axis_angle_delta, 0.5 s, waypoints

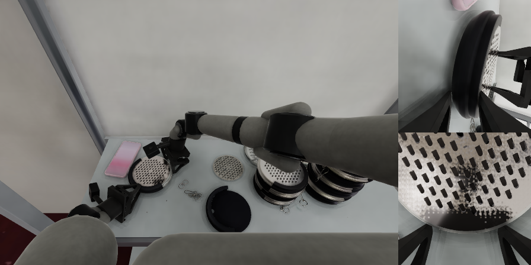R 495 152 20, -16 25 -96, 86 50 -1, 69. L 389 252 21, 79 -45 -42, 37 -20 91, 28. Base. Camera 65 63 618, 71 -2 -71, -1 -100 2

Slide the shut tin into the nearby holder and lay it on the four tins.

right position: 1.2 -1.6 -0.1; rotation: -0.56 -0.57 -0.60 2.5; gripper: 7.0
left position: 0.0 0.0 0.0; rotation: 0.97 -0.18 0.13 0.1; gripper: 0.0
base: 0.0 0.0 0.0
